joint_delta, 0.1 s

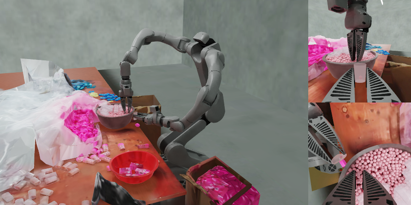R joints 42 -26 -131 -92 67 -48 37, 520 -131 125, 1 5 -100, 98 -18 0, 20. L joints 18 53 116 -93 -50 -44 5, 465 -64 110, 49 -87 -10, -87 -49 -1, 33. Camera 983 1678 869, -33 -88 -34, -94 35 0

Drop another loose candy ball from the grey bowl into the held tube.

R498501501504492501512495 L500500500500500500500490
